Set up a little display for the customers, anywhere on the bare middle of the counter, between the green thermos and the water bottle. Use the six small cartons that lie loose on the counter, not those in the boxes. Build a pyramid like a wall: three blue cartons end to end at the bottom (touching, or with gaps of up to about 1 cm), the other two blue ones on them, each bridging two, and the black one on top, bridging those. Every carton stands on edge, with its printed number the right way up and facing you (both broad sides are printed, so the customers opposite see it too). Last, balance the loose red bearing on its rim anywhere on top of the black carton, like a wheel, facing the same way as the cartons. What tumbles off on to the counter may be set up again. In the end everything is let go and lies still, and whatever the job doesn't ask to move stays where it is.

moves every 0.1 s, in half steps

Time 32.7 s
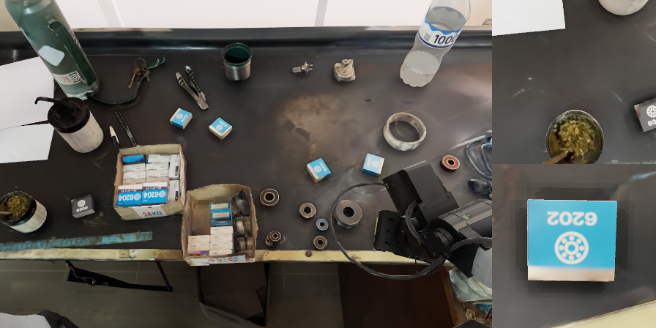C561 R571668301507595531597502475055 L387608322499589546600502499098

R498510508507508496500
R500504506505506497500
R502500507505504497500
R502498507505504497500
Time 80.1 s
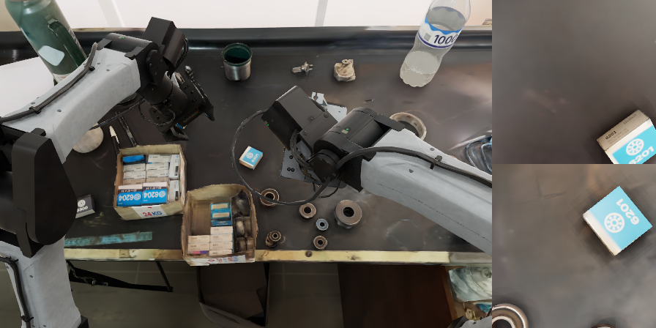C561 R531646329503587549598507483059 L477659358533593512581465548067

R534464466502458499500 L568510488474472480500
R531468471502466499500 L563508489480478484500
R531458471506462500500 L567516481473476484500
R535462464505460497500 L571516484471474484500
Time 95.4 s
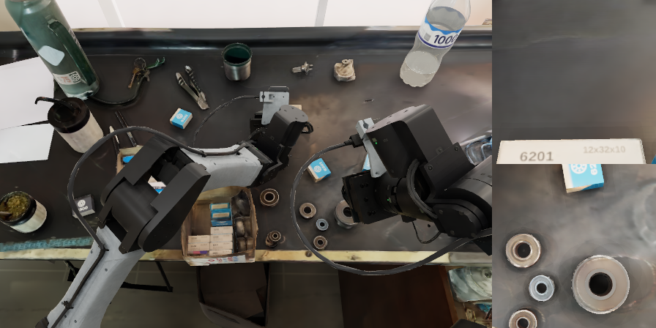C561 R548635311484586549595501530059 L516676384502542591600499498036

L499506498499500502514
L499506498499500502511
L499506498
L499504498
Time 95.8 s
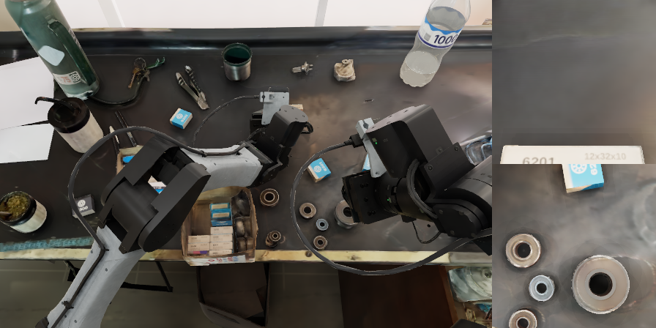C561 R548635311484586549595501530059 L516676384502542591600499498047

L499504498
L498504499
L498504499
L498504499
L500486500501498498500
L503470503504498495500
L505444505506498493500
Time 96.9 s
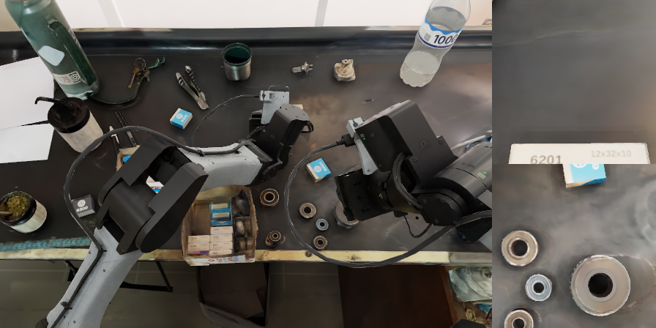C561 R547639313487589544594498533064 L516674383501544590600501498047

R492522521497482482500 L513358514517498484500
R494508523501474482500 L513358514517498484500
R492508527504470478500 L503360513517498484500
R491516533501464473500 L496350515520496481500
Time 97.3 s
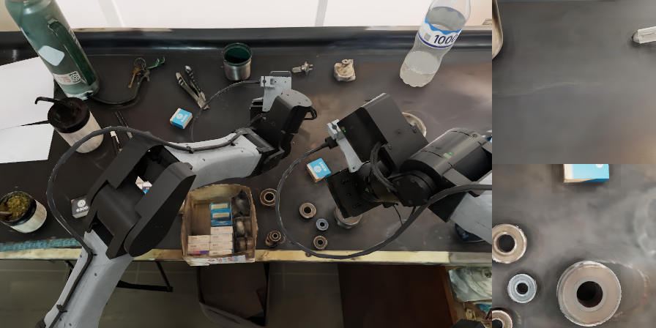C561 R546642315490591541590491542064 L516665384502542591600499498047

R495514526502470480500 L496358515520496481500
R493510525502470480500 L467374516514494487500
R492508527502468480500 L439394512506490493500
R493510525501472482500 L433410510503490497500
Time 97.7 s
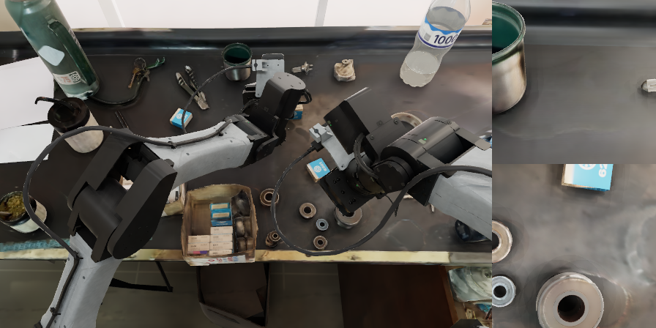C561 R545646319495593537580481557064 L511653387500539592600496501047

R492516527500468479500 L428434505495498503514
R491516531498464477500 L428460497487506511514
R490520537497458474500 L429476495479514517506
R490524535495456472500 L430476497479520517500
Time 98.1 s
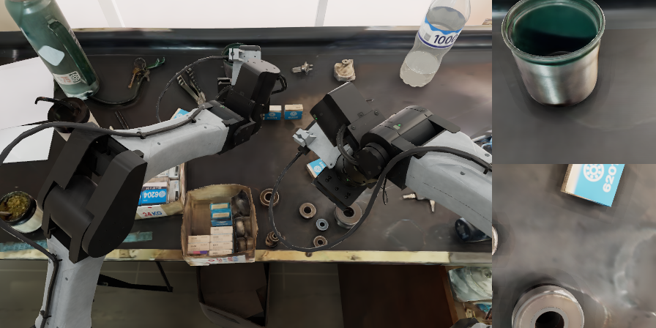C561 R544649323500594534566475571064 L497654387496549587600506502060

R491524533495454472500 L437474495477522514500
R491522533495454472500 L442474492476524512500
R491522533494454471500 L449478490477524508500
R493524533492454471500 L453480489478524506500
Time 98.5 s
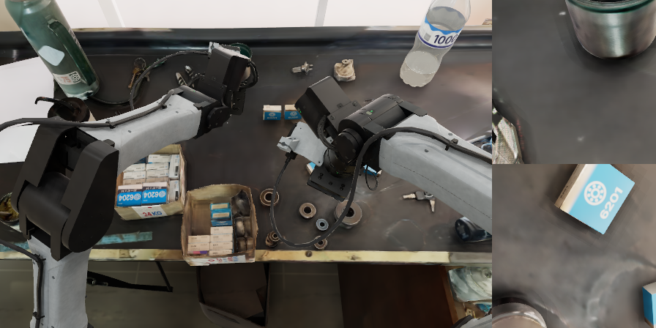C561 R542653328506595531546470584064 L485659387496564577598516492060

R493526531489452472500 L454480487476524506500
R494528529489452472500 L456480486476524504500
R494526529489452474500 L459472491480524498500
R494528528487452473500 L462462496483522495500
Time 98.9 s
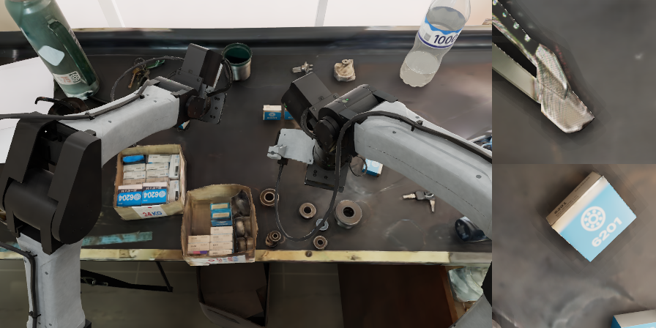C561 R541658333511596527521471593064 L474668383497579561596520479060

R494528529487452473500 L466456497484522491500
R494530529487452473500 L467454499484520489500
R497528526484452475500 L474460495484520489500
R497526524484452475500 L481464495487520488500
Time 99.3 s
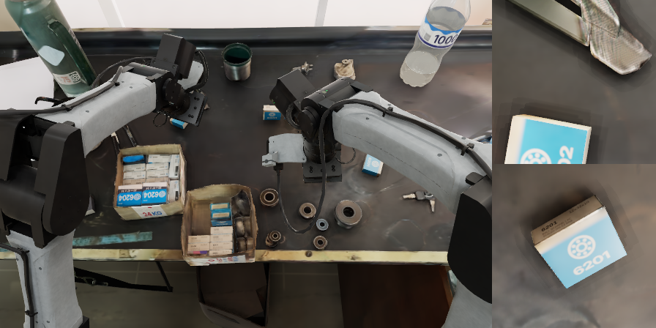C561 R539662338517596523496477597064 L465670380501588548594516470060

R500524521484454475500 L488472492487520488500
R502520515484456477500 L492476492487518486500
R504516509486466482500 L499476496493514488500
R502514509488468484500 L501480498495512488500
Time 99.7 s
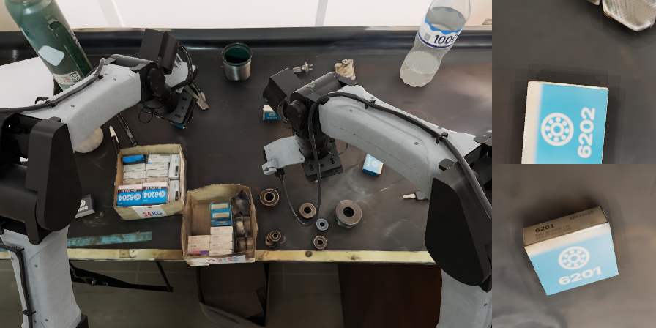C561 R539664340522595520477485596064 L461670378506591540593510464060

R502514507487472486500 L501484496494510490500
R505516505487472486500 L498484499494510490500
R505516504489476489500 L499484502496508491500
R505516504487476486500 L499486502494506490500
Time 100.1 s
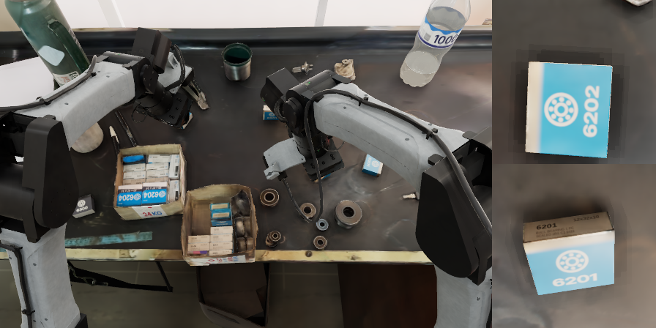C561 R539666341524595519465491593064 L459670376509593535591506460060

R505516505485474486500 L500488500494506490500
R504518507485474486500 L499488502496506491500
R503516503491480489500 L503486503498504491500
R504510501494488492500 L507482504500504494500
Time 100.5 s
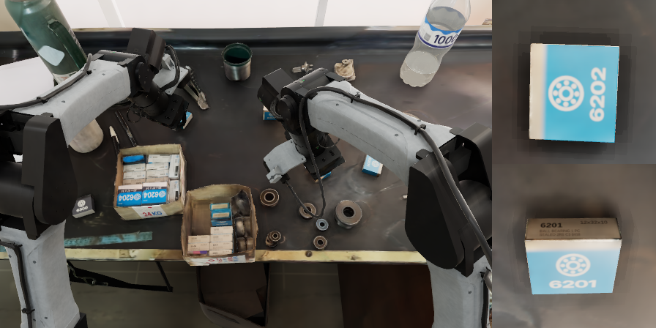C561 R540667342528595516454498589064 L458671375511594531591503458060

R502508499495492495500 L510482507502502494500
R502508499497496497500 L510482507504502495500
R502510499 L509482507504502495500
R502508499 L509482507502502494500
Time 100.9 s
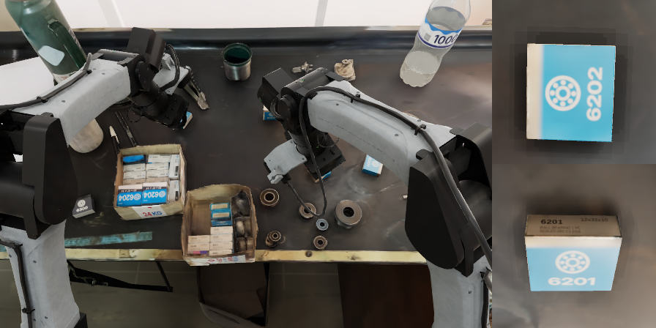C561 R540667342528594516452499588064 L458671375512594531591502458060

R502508499 L509482507504502495500
R501506498 L505488505
L502496501
L500496500
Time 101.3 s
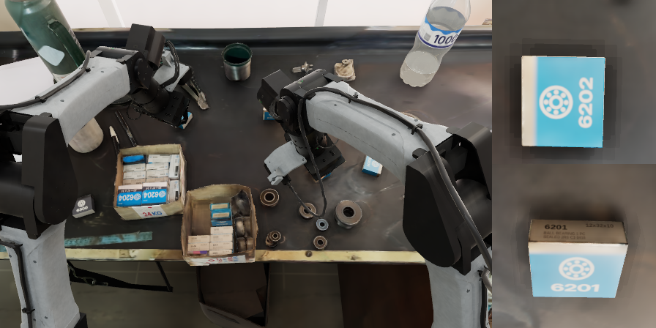C561 R540668342529594515452500588064 L459670375514594531590501457060

L499496502
L498496501
hold
L498496501
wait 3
R501520504
R501536504500504500500
R503548503
R507544498497506497500
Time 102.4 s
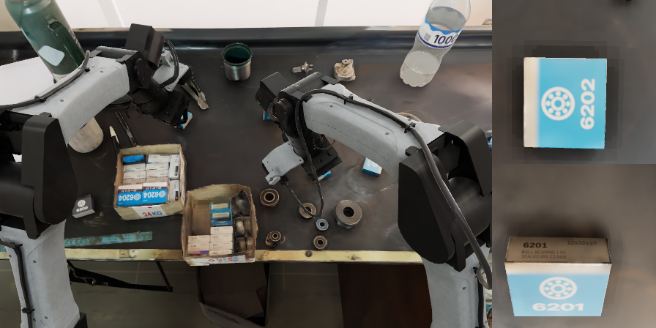C561 R539671344529594516452499588064 L459670376514594531590501457060

R514542494495506496500
R514538494497508497500
R516536494498508499500
R515536490496506499500
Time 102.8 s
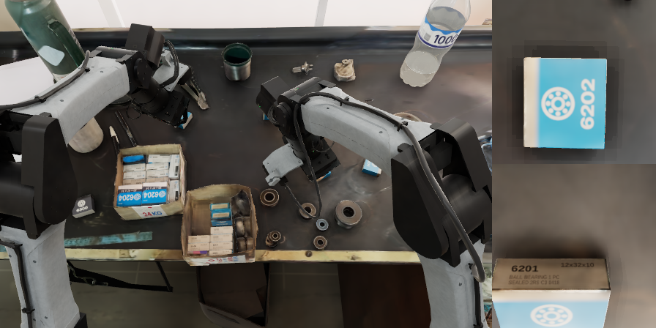C561 R540675345529594516453499588064 L459670376514594531590501457060

R516534488497506497500
R515534490497506497500
R515534490496506499500
R515530490496506499500
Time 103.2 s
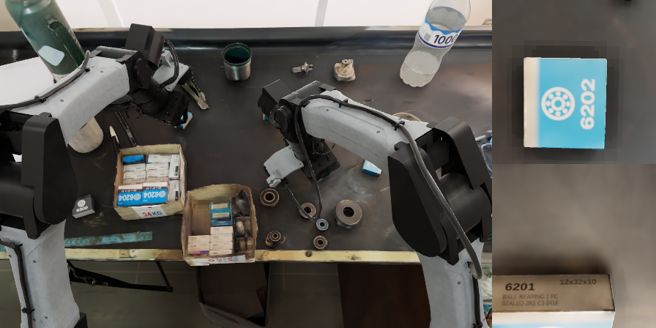C561 R540677345529594516454499589064 L459670376514594531590501457060

R514526487494506498500
R510522486496504499500
R508520486
R508518486
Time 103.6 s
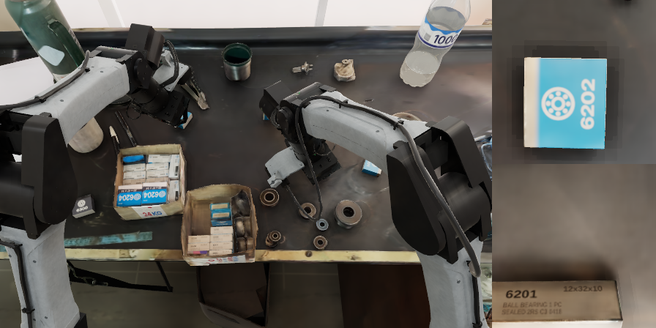C561 R541678345529594515455500589064 L459670376514594531590501457060

R508516488
R507510491
R504506495
R501502496
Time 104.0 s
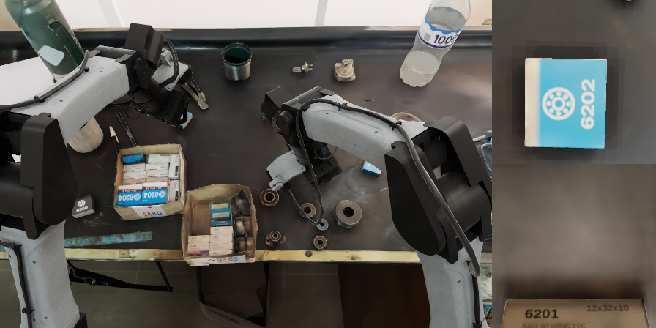C561 R542680343531594514456501590064 L459669376514594532590501457060

hold
hold
hold
R498498499500500500495
R498498499500500500495
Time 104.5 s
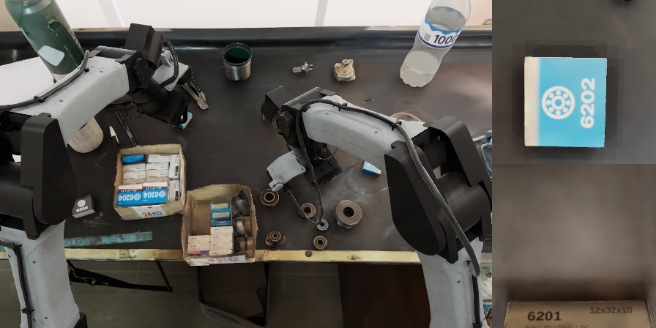C561 R542680343531594513457501590061 L459669375514594532590501457060

R498498499500500500493
R498498499500500500493
R498498499500500500493
R500498500500500500493
